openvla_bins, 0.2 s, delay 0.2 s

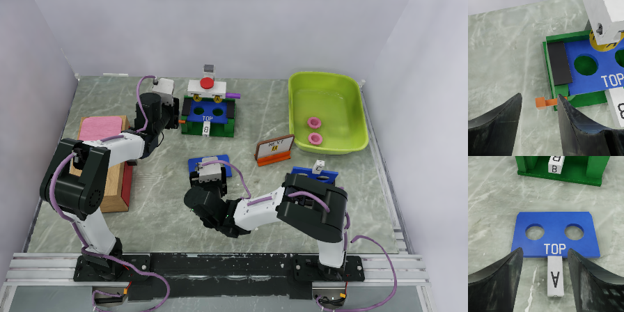R -83 58 961, -17 -71 68, 99 -13 11, 50. L -207 -148 1034, 17 -59 79, 98 21 -6, 41. Camera 946, 4 -51 -86

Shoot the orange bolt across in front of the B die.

127 131 131 130 127 128 141 128 128 128 128 128 129 114
